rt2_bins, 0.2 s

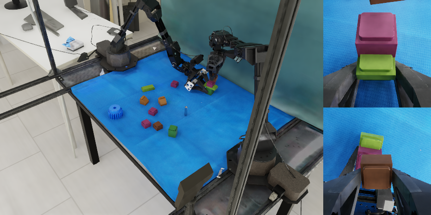R 208 -49 111, 0 -1 -100, -90 -43 0, 31. L 211 -23 19, 24 -87 -42, -96 -27 0, 31. Camera -711 -804 891, 48 60 -64, 78 -63 0

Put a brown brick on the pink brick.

0 130 130 125 128 129 113 200 128 128 128 128 128 128 200
